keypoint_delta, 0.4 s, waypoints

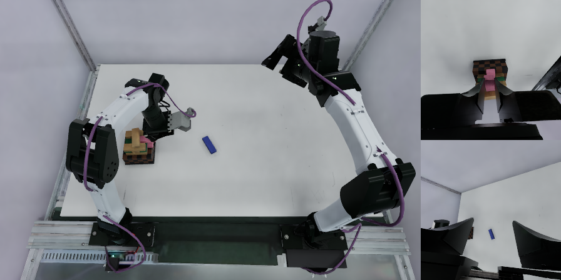R 201 618 598, -27 46 85, 85 53 -2, 92. L -201 841 482, 14 99 -3, 4 -3 -100, 24. Camera 945, 0 87 49, 100 1 0

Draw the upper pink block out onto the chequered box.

R500500500500500500500500500 L517502496505501508504500499
